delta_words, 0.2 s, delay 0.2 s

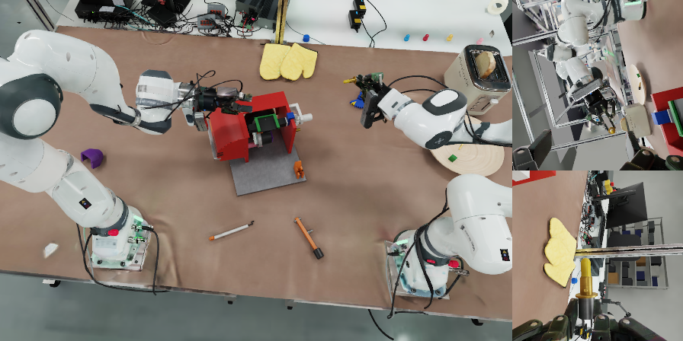R 366 810 747, -39 29 87, -9 -96 28, 18. L -5 788 626, 100 2 -9, 0 97 23, 79. Camera 1110, 1 90 44, 100 -1 0

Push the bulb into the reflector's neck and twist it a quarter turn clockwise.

R left 3 down 1 away 1 tipaway 1 tipleft 1 close 18 L right 6 up 32 away 2 tipaway 19 cw 14 tipleft 3 open 1
